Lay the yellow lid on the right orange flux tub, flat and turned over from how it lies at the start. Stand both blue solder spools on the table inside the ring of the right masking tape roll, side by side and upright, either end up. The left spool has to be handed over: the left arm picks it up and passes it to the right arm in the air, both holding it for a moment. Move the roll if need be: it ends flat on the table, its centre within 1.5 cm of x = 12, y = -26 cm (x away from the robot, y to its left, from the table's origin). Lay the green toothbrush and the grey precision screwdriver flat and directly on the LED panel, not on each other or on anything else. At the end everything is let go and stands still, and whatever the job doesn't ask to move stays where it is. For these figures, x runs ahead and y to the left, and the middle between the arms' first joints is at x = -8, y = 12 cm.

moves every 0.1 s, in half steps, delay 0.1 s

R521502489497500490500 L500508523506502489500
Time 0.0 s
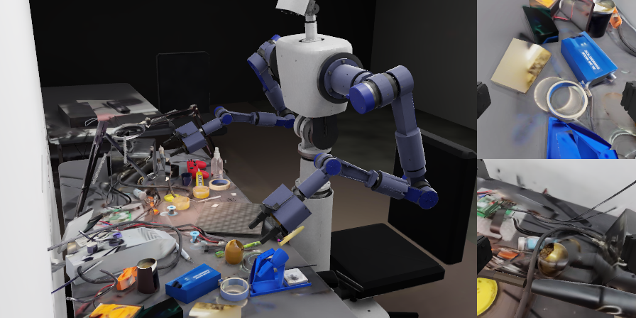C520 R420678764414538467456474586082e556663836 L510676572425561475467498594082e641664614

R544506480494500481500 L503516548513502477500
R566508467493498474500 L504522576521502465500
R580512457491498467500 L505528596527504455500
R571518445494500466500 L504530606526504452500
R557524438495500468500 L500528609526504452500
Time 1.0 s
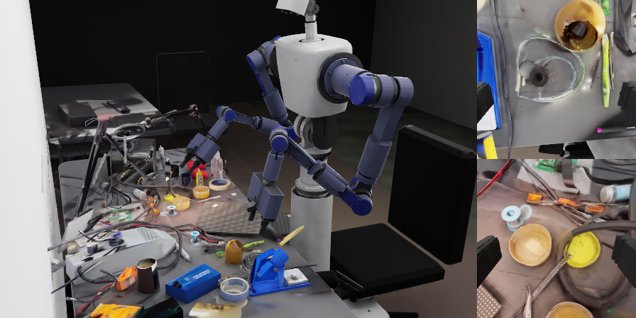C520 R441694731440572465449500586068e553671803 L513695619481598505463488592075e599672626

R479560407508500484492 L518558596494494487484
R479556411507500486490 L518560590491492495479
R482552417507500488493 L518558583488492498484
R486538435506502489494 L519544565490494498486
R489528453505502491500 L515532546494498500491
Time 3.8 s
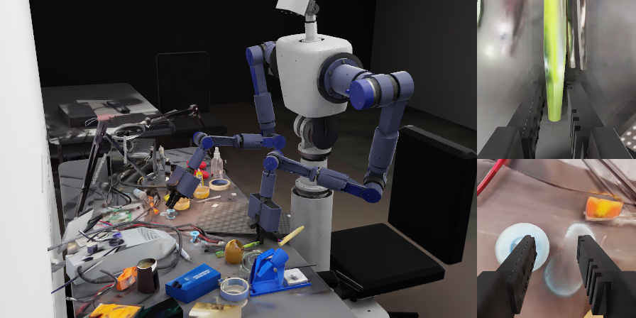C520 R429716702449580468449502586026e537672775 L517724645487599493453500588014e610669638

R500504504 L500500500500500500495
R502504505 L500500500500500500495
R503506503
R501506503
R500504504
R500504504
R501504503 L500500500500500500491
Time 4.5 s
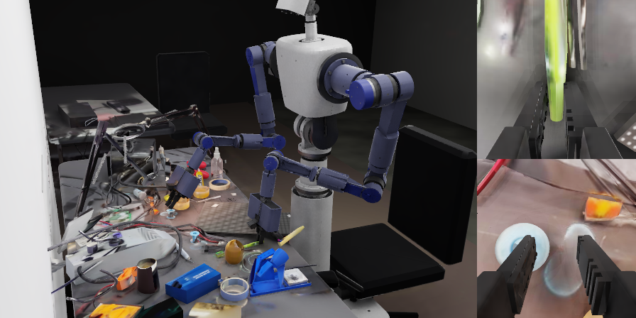C520 R429716703449580468449502586025e537672775 L517724645487599493453500588010e610669638

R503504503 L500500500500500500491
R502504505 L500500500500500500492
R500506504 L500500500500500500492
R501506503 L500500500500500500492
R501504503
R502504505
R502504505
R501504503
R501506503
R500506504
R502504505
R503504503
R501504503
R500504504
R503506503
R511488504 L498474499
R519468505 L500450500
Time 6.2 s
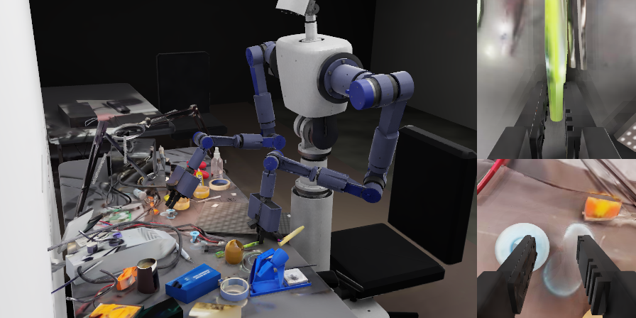C520 R429716703450581469449501586025e537672774 L517723645488599493453500588009e610669638

R529464490503500499526 L496440505500504500492
R538470478504500500527 L493436508500510500492
R523482485502500501514 L476458531499542502492
R506496496 L460480556501572503492
L451490569502588501492
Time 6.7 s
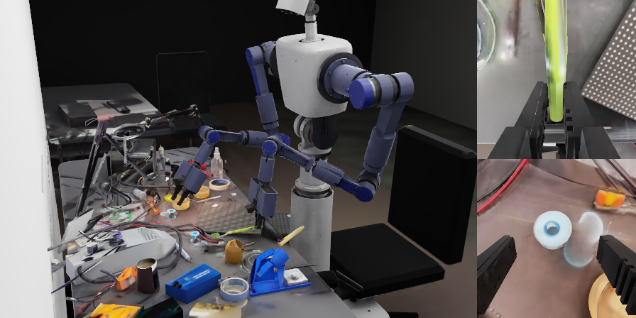C520 R436710701451582471449499586051e542671771 L514710650487599496475500597009e603669639

L444496575499596502492
L455508558499574502492
L469518538500548500492
L485532518500524500492
L494544504
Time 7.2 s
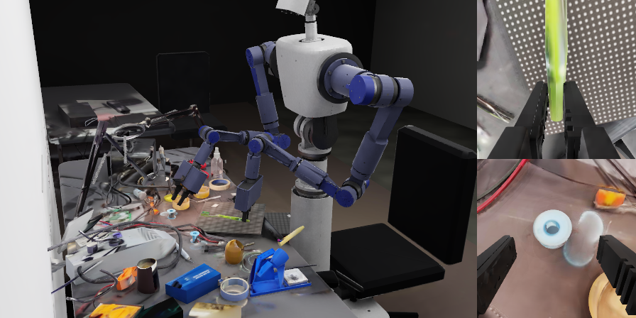C520 R436711701451582471449499586051e542671771 L502713666487599506541500591009e589670631

L500536500
L500524500
L500512500
hold
hold
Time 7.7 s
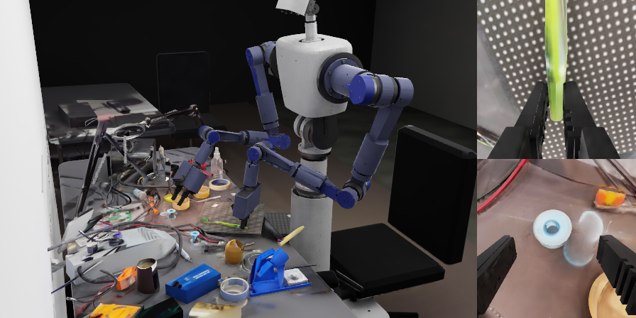C520 R436711701451582471449499586051e542671771 L502719665487599505541500591009e589671630

hold
R491516490498500499500 L500500500500500500515
R482532480 L500500500500500500515
R480532484 L500478500500500500508
R481528489 L500454500
R486522491 L492436497499498502500
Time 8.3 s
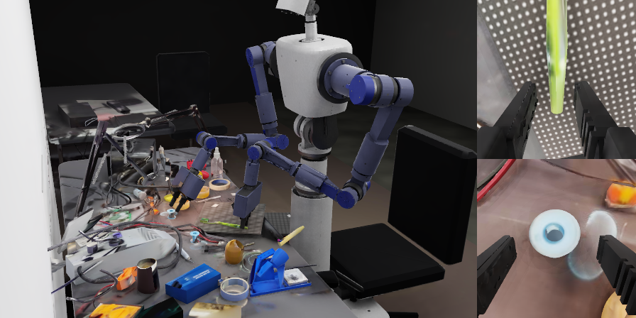C520 R434717699451582471449500586051e540671771 L503717665488599506541500591023e589671630

R488516493 L484426496500494504500
R493508495498500499473 L444460484500476511509
R498502499498500499473 L407496470503460516509
R500500500500500500486 L394506465502454518512
R500500500500500500490 L390510463501452520508
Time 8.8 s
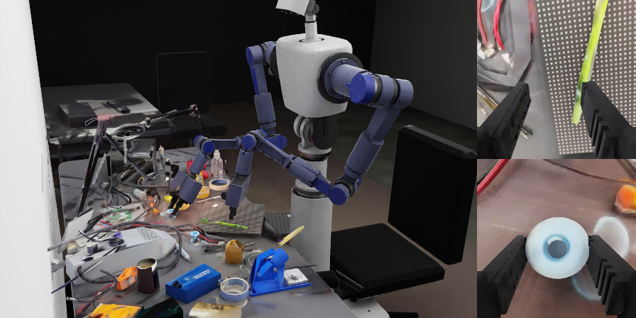C520 R432720698451582470449501586035e538671770 L489707661478597503520502598034e582669633

R500500500500500500490 L393510467501456520510
R500500500500500500490 L399510467502458518507e448490489
L424506476501468513507e455492483
L446504480499478508500
L472500490500490504500
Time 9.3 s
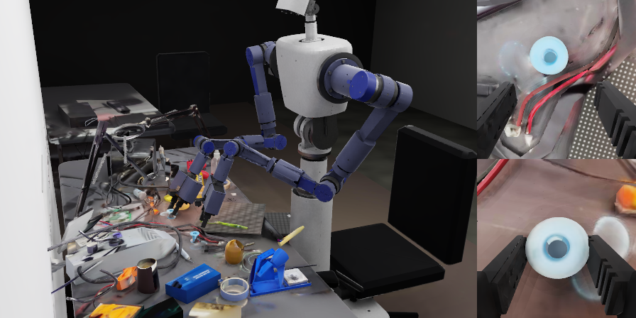C520 R432720698451582470449501586035e538671770 L465709653464593493482500598049e571666633

L492500497
hold
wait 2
R511478506 L492518499
R521456512 L484536498
R529454526500504500490 L484536496
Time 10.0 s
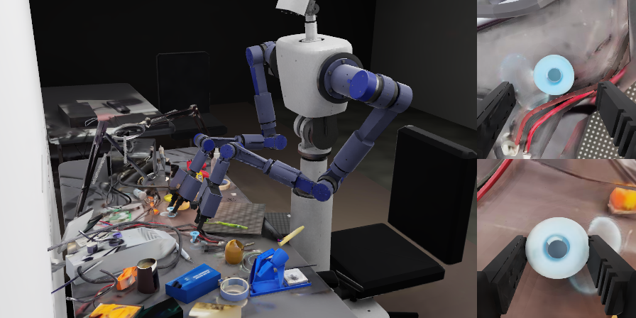C520 R432716699451582471450501586035e539671771 L461712652463593492479500598050e569666632

R536456537500508500490 L486532497
R549468565500518500490 L491524497
R558480590500528500490 L492518497e489500479
R568488600501532498490 L496510499498498499472e489500479
R569486602500532500490 L499502497498500499472
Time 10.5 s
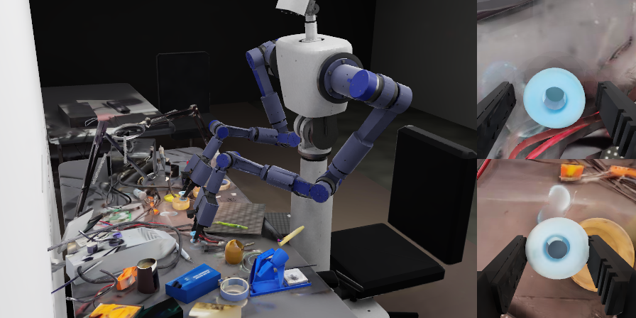C520 R444707715446582479464501593035e555668775 L458719651463593492478500598044e567666630

R569492602500532500490 L498500499500500500484
R571498601503530499490 L500502500500500500489
R573502602503530499490 L500500500500500500490
R571504601500530500490 L500500500500500500490
R574512600501528498490
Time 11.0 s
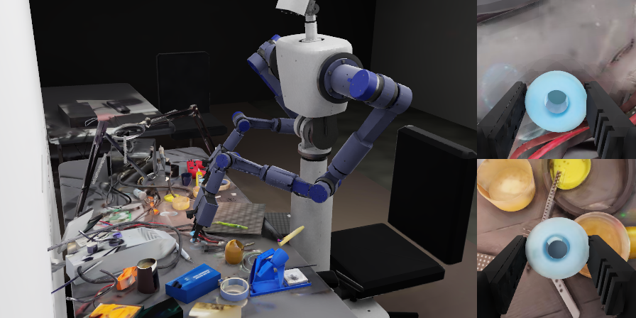C520 R462705742443582496494501600035e582658783 L458719651463593492478500598034e566666629

R574516600501528498490 Le497502486
R570514594500528500490 Le495502485
R569514591503526499490
R553510571503520499490
R537508550500514500490
